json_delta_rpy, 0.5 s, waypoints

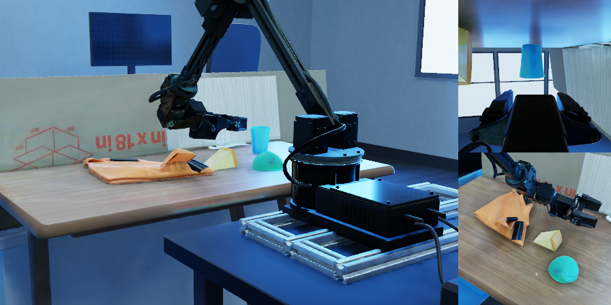R 388 -112 71, 16 -98 -15, 99 16 1, 55. Camera -547 520 218, 82 -55 -18, -56 -83 1

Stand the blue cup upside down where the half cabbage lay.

{"arm": {"position": {"x": 2.4, "y": -22.1, "z": -18.8}, "rotation": {"roll": 0.0, "pitch": 0.0, "yaw": -2.5}, "grip": 1.00}}
